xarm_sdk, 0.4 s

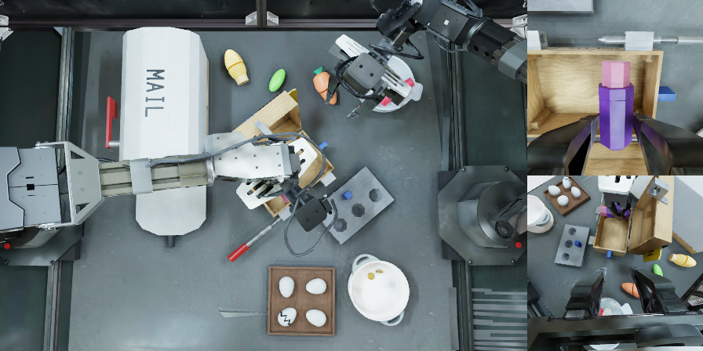R 202 -149 135, -51 43 -74, 64 76 0, 42. L 75 -24 84, -2 0 -100, -63 78 1, 30. Camera -8 0 851, 11 -1 -99, 0 -100 1
right.set_servo_cartesian([201.7, -149.4, 134.6, 179.9, -41.9, 139.9])
right.set_gripper_position(580)
left.set_servo_cartesian([75.4, -24.1, 83.8, 179.2, -0.8, -140.9])
left.set_gripper_position(423)

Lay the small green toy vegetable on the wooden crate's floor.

right.set_servo_cartesian([201.7, -149.4, 134.6, 179.9, -42.0, 140.0])
right.set_gripper_position(588)
left.set_servo_cartesian([78.1, -24.3, 73.3, 179.4, -0.9, -140.7])
left.set_gripper_position(0)
